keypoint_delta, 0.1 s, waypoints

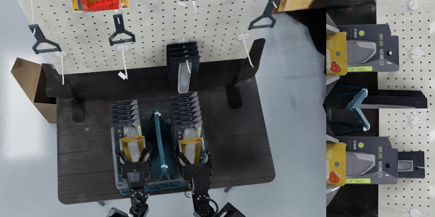R 84 1184 336, -13 5 99, 99 -1 13, 64. L -93 1185 341, -13 5 99, 99 1 13, 64. Camera 1412, 0 94 35, 100 0 0

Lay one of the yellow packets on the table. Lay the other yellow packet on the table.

R499476500511499501493500498 L498475500493500498511502501
